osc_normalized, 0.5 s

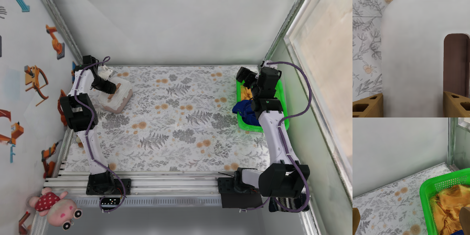R 404 -346 317, 92 -15 -36, -26 -93 -26, 93. L 513 368 86, 33 -14 -93, -38 -92 0, 52. Camera -164 -1 952, 49 -1 -87, -1 -100 1

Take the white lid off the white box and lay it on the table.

[0.000, 0.000, 0.000, 0.000, 0.000, 0.000, -1.00, -0.005, -0.009, 0.352, 0.010, -0.056, -0.002, 0.15]
